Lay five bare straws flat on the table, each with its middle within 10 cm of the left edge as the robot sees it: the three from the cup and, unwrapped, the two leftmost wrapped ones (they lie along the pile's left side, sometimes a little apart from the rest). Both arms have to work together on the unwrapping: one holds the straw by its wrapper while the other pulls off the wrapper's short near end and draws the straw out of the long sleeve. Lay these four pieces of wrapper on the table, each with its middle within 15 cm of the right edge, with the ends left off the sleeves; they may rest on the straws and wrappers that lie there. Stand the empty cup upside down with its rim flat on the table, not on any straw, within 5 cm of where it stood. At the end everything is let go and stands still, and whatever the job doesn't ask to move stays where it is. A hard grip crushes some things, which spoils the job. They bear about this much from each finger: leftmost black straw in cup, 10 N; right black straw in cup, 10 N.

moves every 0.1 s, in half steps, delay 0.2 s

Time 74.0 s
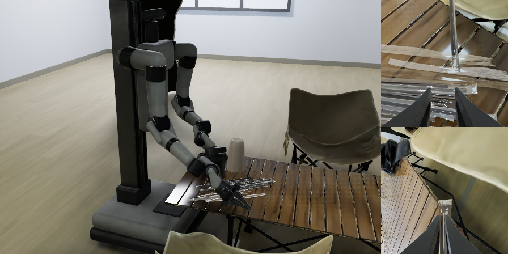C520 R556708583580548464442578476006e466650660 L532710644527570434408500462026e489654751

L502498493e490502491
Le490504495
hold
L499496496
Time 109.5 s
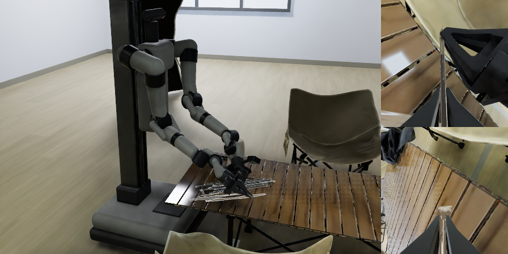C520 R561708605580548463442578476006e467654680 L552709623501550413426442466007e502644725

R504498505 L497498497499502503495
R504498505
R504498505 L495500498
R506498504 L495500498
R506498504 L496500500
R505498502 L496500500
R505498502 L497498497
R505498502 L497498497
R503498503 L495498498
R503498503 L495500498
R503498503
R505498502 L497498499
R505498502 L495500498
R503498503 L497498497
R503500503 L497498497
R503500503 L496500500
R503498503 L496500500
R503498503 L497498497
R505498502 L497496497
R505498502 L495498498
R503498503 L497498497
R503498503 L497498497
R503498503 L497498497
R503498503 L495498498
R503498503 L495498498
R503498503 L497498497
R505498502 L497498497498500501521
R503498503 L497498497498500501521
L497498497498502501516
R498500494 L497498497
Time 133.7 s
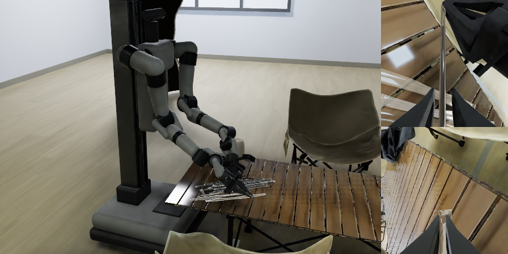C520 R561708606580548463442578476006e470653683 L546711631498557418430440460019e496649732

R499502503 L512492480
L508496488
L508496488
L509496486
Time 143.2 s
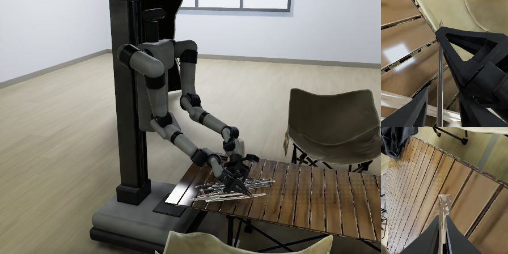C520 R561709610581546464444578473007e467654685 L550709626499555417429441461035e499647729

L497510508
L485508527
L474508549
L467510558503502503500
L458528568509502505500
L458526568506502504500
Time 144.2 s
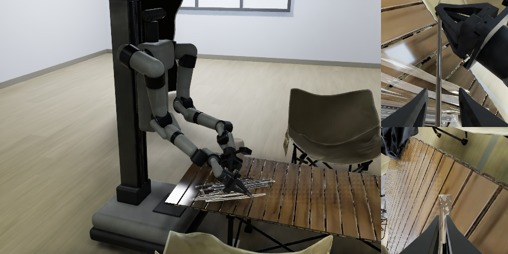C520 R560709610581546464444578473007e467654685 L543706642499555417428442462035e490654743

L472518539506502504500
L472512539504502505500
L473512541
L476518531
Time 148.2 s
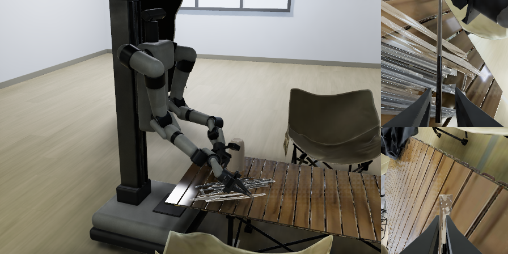C520 R560709610581546464444578473007e467654685 L532708657497558418429442461015e480657758

L500502504
L500502504
L501500502500500500491
L500500500500500500491
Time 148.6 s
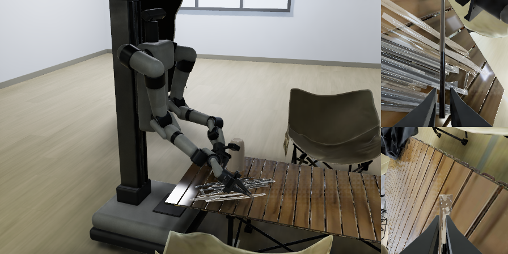C520 R560709610581546464444578473007e467654685 L532709658497558419429442461015e480657759

hold
hold
hold
hold
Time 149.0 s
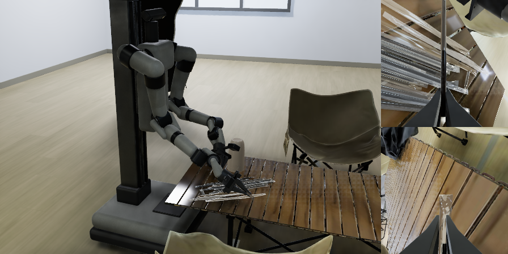C520 R560709610581546464444578473007e467654685 L533709659497558419429442461004e480657759

R501500502500500500524
R500500500500500500524
R503500501500500500518
hold
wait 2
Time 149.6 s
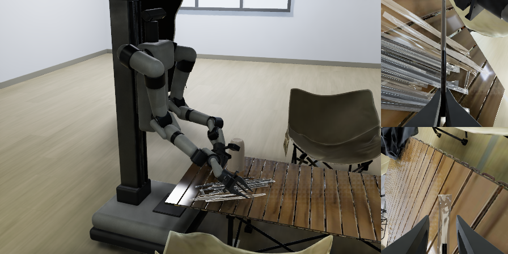C520 R560709610581546464444578473029e467654685 L533709659497558419429442461004e481657758

hold
L509500484
L517500467
L524496458
L531490453
L527494453
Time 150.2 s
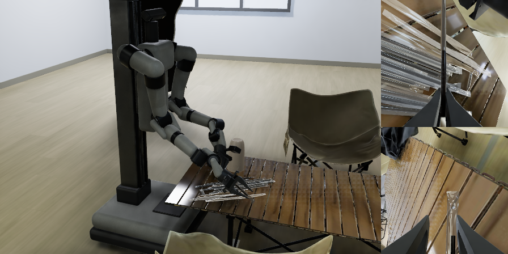C520 R560709610581546464444578473029e467654685 L535711655496559419430441460004e483657755

L523496455
L524494456
L523494461
L518494469
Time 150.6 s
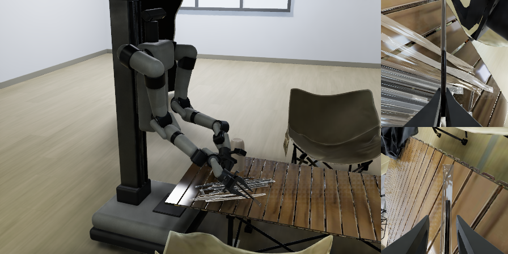C520 R560709610581546464444578473029e467654685 L539711648496559419430441460004e488655748

L514494475
L511496479
L512496480
L511496483
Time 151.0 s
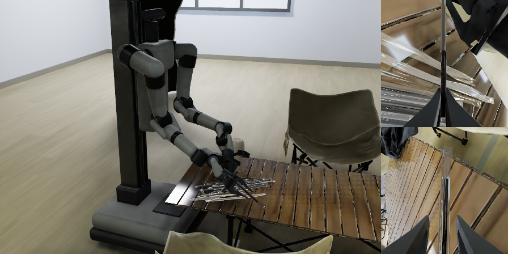C520 R560709610581546464444578473029e467654685 L541711643496559419429441460004e491654743

L508496486
L506496489
L509498490
L511498489
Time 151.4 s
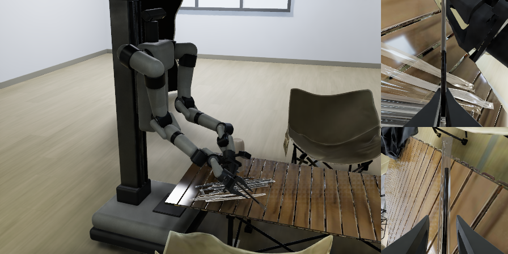C520 R560709610581546464444578473029e467654685 L542710640496559419429441461004e493653740

L511496489
R500500500500500500471 L505496491
R500500500500500500471 L505496496
R500500500500500500485
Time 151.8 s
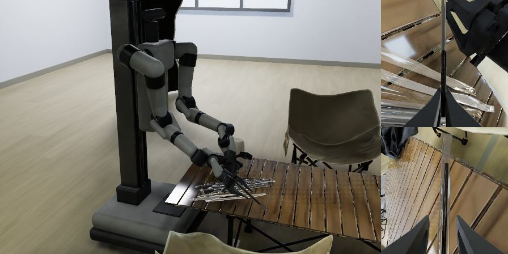C520 R560709610581546464444578473022e467654685 L543710638496559419429441461004e494652739

R500500500500500500492 L504498499
R500500500500500500492 L504498499
R499500498500500500492 L504496499
R499500498 L504496499498500501521
R498500501 L504498499500500500521
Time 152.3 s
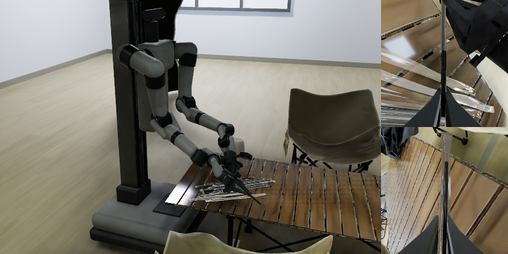C520 R561709610581546464444578473009e467654685 L543711638496559419429441461004e494652739

L504498499500500500513
L503496497
L503498497
L503498497
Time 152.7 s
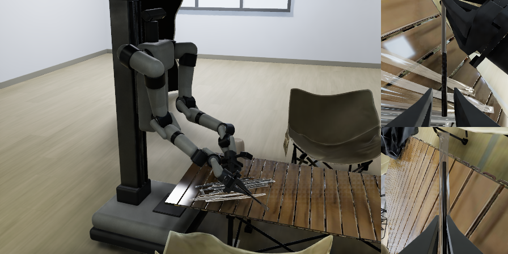C520 R561709610581546464444578473008e467654685 L543710638496558419429441461024e494652739

hold
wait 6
L502500495500500500491
L506500489500500500491
L509498484499500498494
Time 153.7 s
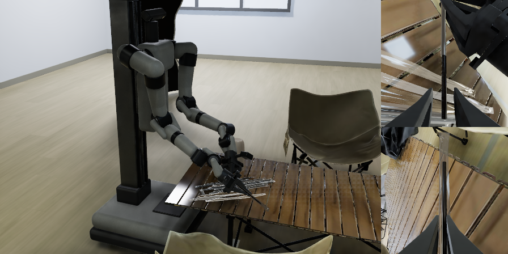C520 R561709610581546464444578473008e467654685 L544710638496559419429441461021e495652738

L510494481
L506496487500500500486
L503498497500500500486
hold
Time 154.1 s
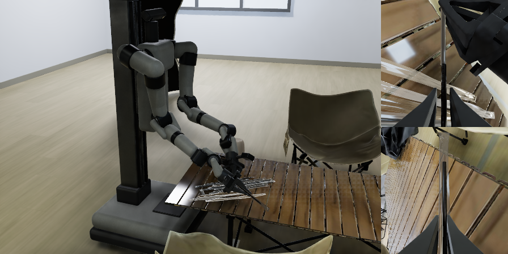C520 R561709610581546464444578473008e467654685 L545710635496559419429441461004e496650736

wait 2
R500500500500500500517
R500500500500500500516
R500500500500500500513
hold
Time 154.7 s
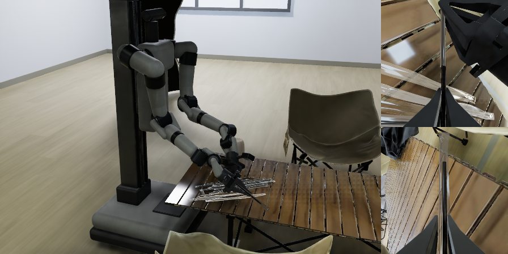C520 R561709610581546464444578473022e467654685 L545710635496559419429441461004e496650735

hold
hold
hold
L490500519
L480498538
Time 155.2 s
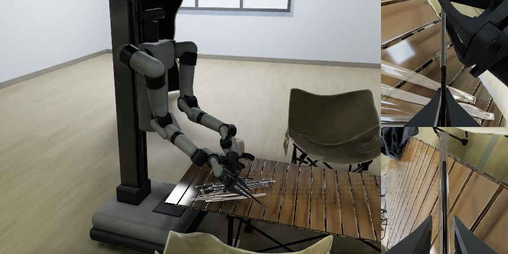C520 R561709610581546464444578473023e467654685 L545710635496559419429441461004e495651737

L472504550
L469510553
L467508552
L468506549
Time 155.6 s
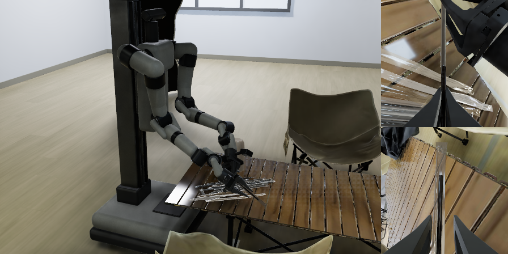C520 R561709610581546464444579473023e467654685 L544708641497557418428442462004e492653742

L476508531
L478508526
L480500527
L481502529
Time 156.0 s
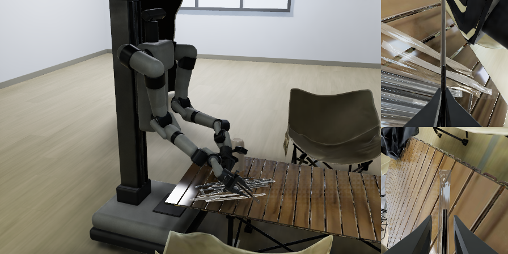C520 R561709610581546464444579473023e467654685 L539709649497558418428442461004e487656750

L483508522
L485506517
L489500515
L489502515
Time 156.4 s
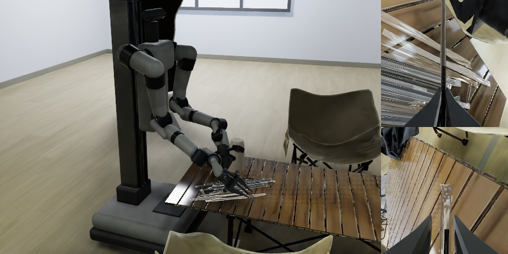C520 R561709610581546464444579473023e467654685 L537709653497558418428442462004e484656754

L487504516
L489504511
L491502510
L492500512
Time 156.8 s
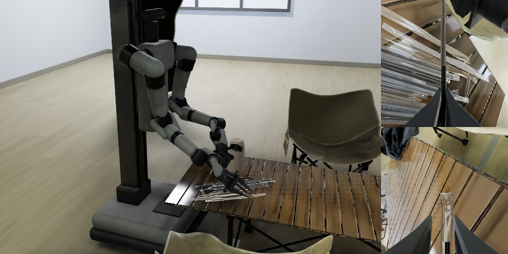C520 R561709610581546464444579473023e467654685 L535709655497558418428442462004e483657756

L491502510
L494504507
L497502503
hold
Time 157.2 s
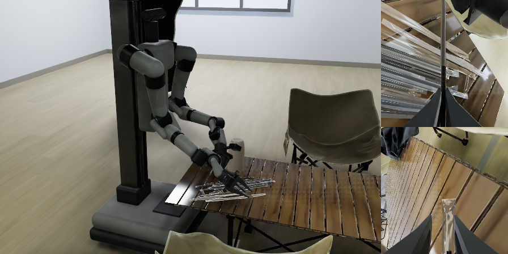C520 R561709610581546464444579473023e467654685 L534709657496558418428442462004e482657757

hold
R499502498
R499504498
R497504499
R500504500
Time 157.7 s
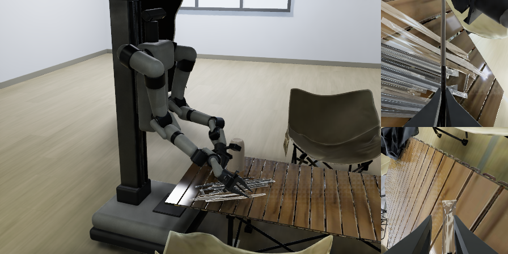C520 R560709610581546464444578473023e467654685 L534709657496558418428442462004e482657757

R500500500500500500476
R502500499500500500476
R502500499500500500490
R502498499500500500494
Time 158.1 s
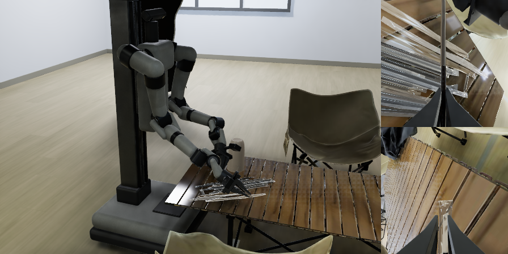C520 R560710610581546464444578474008e467654685 L533709657496558419428441462004e482657758

R502498499500500500494
R502498499499500498494
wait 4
R502498499 L496500506
R499496498 L492502514
R499494498 L489502517
R500492496 L488502518
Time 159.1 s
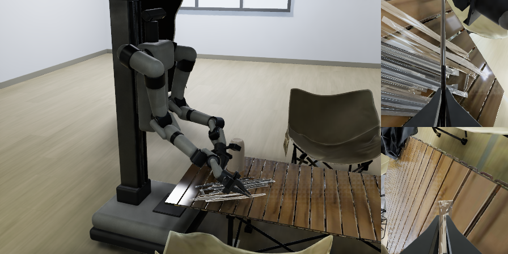C520 R560710610581546465444579474007e467654685 L533709658497558419428442462004e481657758

R499492492e493502492 L492502512e492500512
R499486486 L492500512
R497488482e491504488 L493502509e493500509
R495490483e488504485 L492506507e497500508
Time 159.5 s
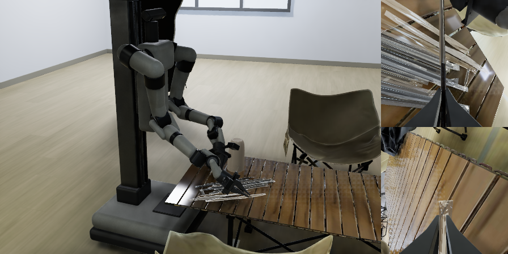C520 R560711613582547467445579475007e466655685 L532708660497558419428442461004e480657760

R496488480494502502494 L490506513
R496488480494502502494e490504487 L492506512e494500511
R496488480494504502494 L493508509
R495490476494504500494 L492508507
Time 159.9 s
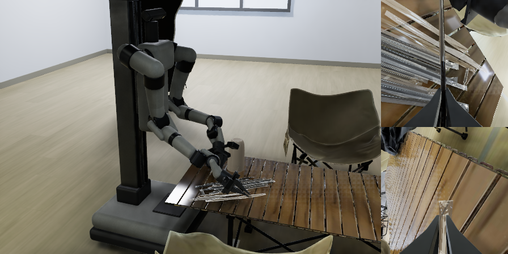C520 R560711613582547467444579475007e464655684 L532708661497557418428442461004e479657761

R495488476494504500494 L492508507
R496488478494504500494 L492510507
R496488478494504500494 L494508507
R498488477494504500494 L494508507
R498486477494504500494 L494508507
R498486477494504500494 L494508507
R498486477494504500494 L491510514
R498486477494504500494 L486510520
R497486475494504500494 L483512524
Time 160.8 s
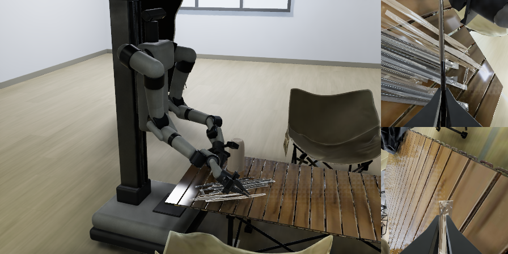C520 R560711613582548468444579474007e463656684 L532708661498557418428442461004e479657762

R495486470494506500494 L480514525
R493484466492508501494 L479516528
R494480462491508499494 L475516529
R494478457489508500494 L473518530
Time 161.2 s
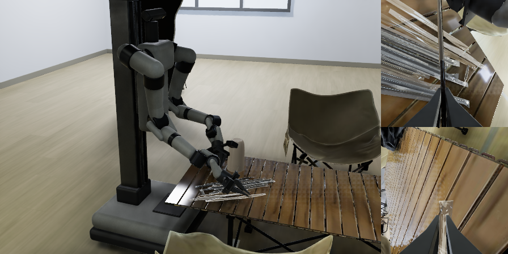C520 R560713616582548470444579475007e463656684 L531708664499557418428443461005e477657764

R494474453489508500494 L500500500500500500497
R496472452489508498493 L500500500
R496472452489508498493
R496476457489508500493 L496504506
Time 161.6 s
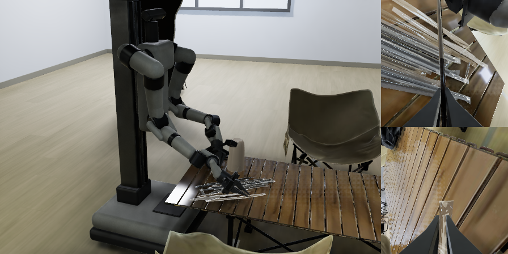C520 R560713616582549470444579476007e463656685 L531708665500557418428443461005e476657765

R494476457489508500493 L496504506
R494476457489508500493 L494508507
R494476457489508500493 L492514507
R494476457489506500493 L493518509
R495478459489506500493 L488520509
R495478459489506500493 L489522511
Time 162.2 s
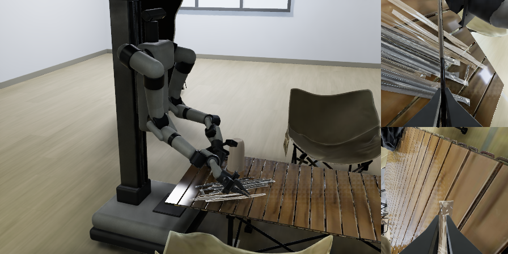C520 R560713616582548469444579476007e463656684 L532707664500556417428443461005e476657765

R495478461491506499493 L488526513
R496478463491506499493 L488528513
R497478465491506499493 L487530516
R498478467491506499494 L489528517
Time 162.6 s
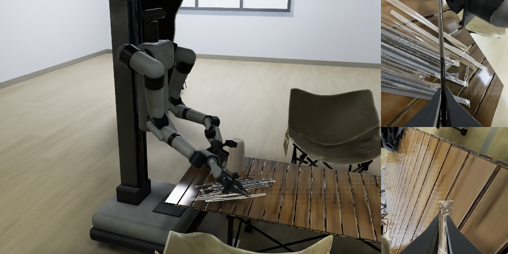C520 R559713615582548469444579475007e463656684 L531708664500555416428442462004e476657765

R498478468491506499494 L489526517507502502497
R498478468491506499494 L489524517507502502497
R500478468491504499494 L489524517507502502497
R500478468491504499494 L489524517507502502497
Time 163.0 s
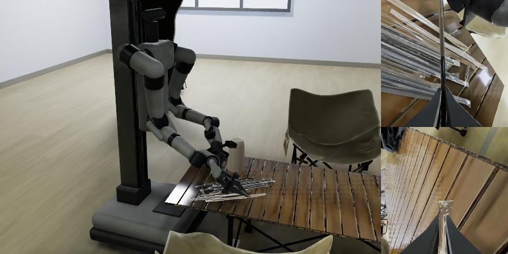C520 R559713614582548468444579475007e463656684 L531709664501554416428442462004e476657765

R498478468491506499494 L489524517507502502497
R498478468492506501494 L489524517507502502497
R500478468491504499494 L489524515505502502497
R501476465491506499494 L488524520505502502497
R501474463491506499494 L485526523507502502497
R502472461493506498494 L485528527507502502497
R504470455491508499494 L483528528507502502497
R505468453491508499494 L481530529507502502497
R504464451490508497494 L482530531507502502497
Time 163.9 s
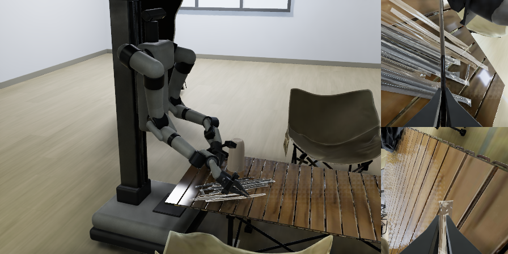C520 R559713614581549469443579476007e463656684 L531709665501554416428442462004e475657766

R506462448490508497494 L480530531508502503497
R506462448490510497494e524492495 L478532532508502503497
R506456444490510495494e525490497 L478534532508502503497
R508452443488510496494 L477536535509504505497
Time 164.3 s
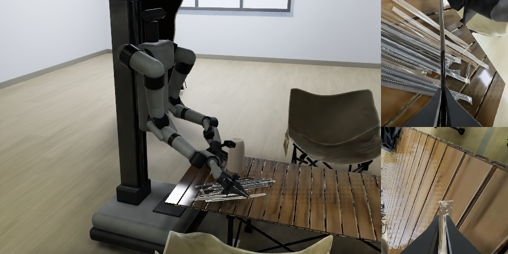C520 R559714614581550469442578477007e464656684 L530709666502553416427443462004e474657767

R509452445487508494494 L476536533509504505497
R509450445487508494494 L477536530509502505497
R508450443485508495494 L477536528509502505497
R508450443485508495494 L477536528509502507497
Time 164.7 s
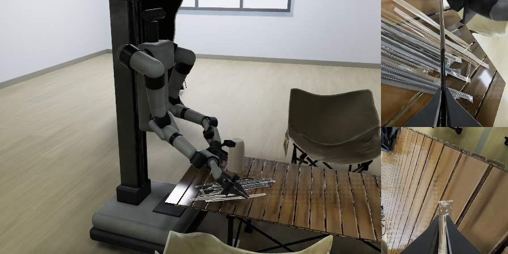C520 R559714614580551469442578478007e466655685 L531709667502553415427443463004e474657768

R509450445485508495494 L476534527511504506497
R509452445485508495494 L476534527511504506497
R507452446487508494494 L476536527511504506497
R509452445487508494494 L478536526509504505497
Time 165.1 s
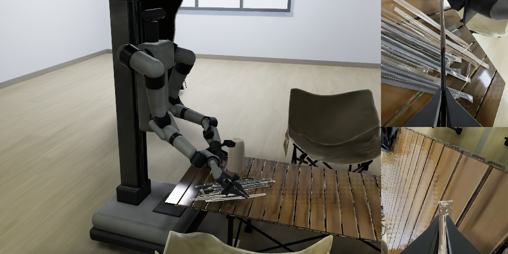C520 R559714614580551469441578478007e466655684 L530709667502553415427443463004e474657768

R509452447487508494494 L478534526509504505497
R507452448487508494494 L478534526510502505497
R507452448487508494494 L478536526511502506497
R507452448487508494494 L478534526509504507497
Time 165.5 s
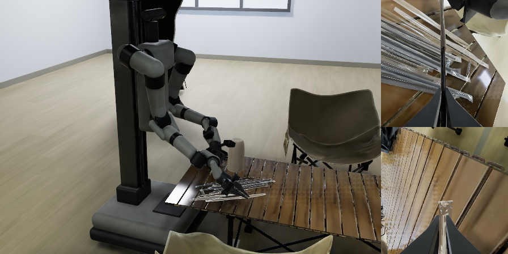C520 R559714613580551469441578478007e466655684 L530709667502553415427443463004e473657768

R508452450487508494494 L478534526509504505497
R508452450487508494494 L478534526510502505497
R508452450487508494494 L480534525510502505497
R510452449487508494494 L476534531509502505497
R510452449487508494494 L473534536509504505497
R510450449487508494494 L471536541509504507497
R510448444485508495494 L468536545509502507497
R509446441484510493494 L464538546511502506497
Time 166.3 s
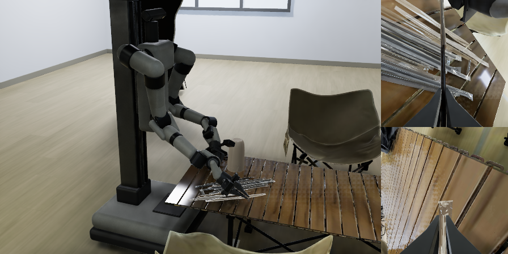C520 R559714614580551469441578479007e466655684 L530709668502552415426443463004e473657769

R508444437484510493494 L463542547511504506497
R505442431483512494494 L463544547512504508497
R506440429483512494494e520492492 L460546550512504508497
R508436426483512494494e521492494 L458546551512504508497
